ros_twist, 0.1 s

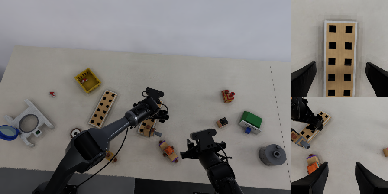R 236 -226 160, 58 18 -79, 29 -96 0, 49. L 379 -53 44, 24 -8 -97, -30 -95 0, 87. Camera 71 -36 966, 39 2 -92, 6 -100 0

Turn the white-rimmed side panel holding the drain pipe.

right_twist: {linear: {x: 0.000, y: 0.000, z: 0.000}, angular: {x: 0.00, y: 0.00, z: 0.00}}
right_gripper: {position: 0.050}
left_twist: {linear: {x: 0.009, y: -0.002, z: -0.023}, angular: {x: 0.00, y: 0.00, z: 0.00}}
left_gripper: {position: 0.088}
